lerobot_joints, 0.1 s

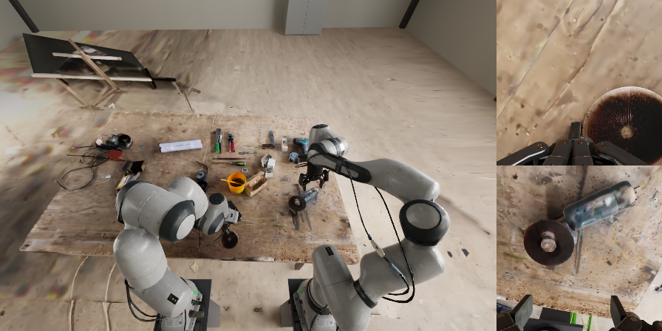R joints 102 -51 -89 -116 -45 87 21, 462 -345 224, -34 -6 -94, 17 -99 0, 89. L joints -29 12 1 -159 -2 171 29, 325 136 9, -2 0 -100, -82 -57 1, 0. Camera -117 -15 1149, 63 1 -78, 0 -100 -1
{"right_j1.pos": 101.8, "right_j2.pos": -50.5, "right_j3.pos": -89.1, "right_j4.pos": -116.0, "right_j5.pos": -45.3, "right_j6.pos": 86.6, "right_j7.pos": 21.5, "right_grip.pos": 99, "left_j1.pos": -28.5, "left_j2.pos": 12.3, "left_j3.pos": 0.6, "left_j4.pos": -159.5, "left_j5.pos": -1.9, "left_j6.pos": 170.6, "left_j7.pos": 28.9, "left_grip.pos": 0}

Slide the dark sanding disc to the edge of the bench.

{"right_j1.pos": 101.8, "right_j2.pos": -50.6, "right_j3.pos": -89.1, "right_j4.pos": -116.0, "right_j5.pos": -45.3, "right_j6.pos": 86.6, "right_j7.pos": 21.5, "right_grip.pos": 99, "left_j1.pos": -33.6, "left_j2.pos": 9.5, "left_j3.pos": 1.6, "left_j4.pos": -163.0, "left_j5.pos": -0.3, "left_j6.pos": 172.0, "left_j7.pos": 22.8, "left_grip.pos": 0}
